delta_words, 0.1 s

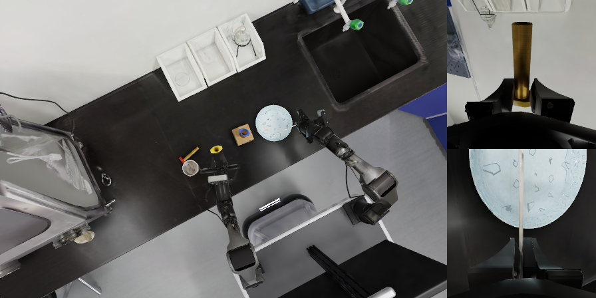R 355 1152 226, -15 90 40, -40 -43 81, 2. L -27 1027 83, -13 -12 98, -99 0 -13, 20. Camera 1237, 0 100 9, 100 0 0

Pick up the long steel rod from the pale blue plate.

R up 28 away 37 tipaway 11 ccw 7 tipright 1 close 2 L right 0 close 20
